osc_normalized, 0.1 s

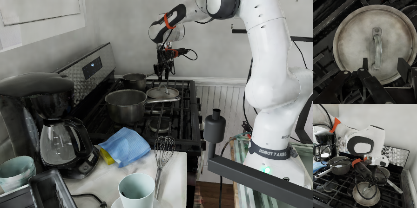R 473 -496 131, 1 1 -100, 50 87 1, 51. Camera 215 723 543, 22 -88 -42, -97 -24 0

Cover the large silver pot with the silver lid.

[0.000, 0.000, 0.000, 0.000, 0.000, 0.000, -0.16]
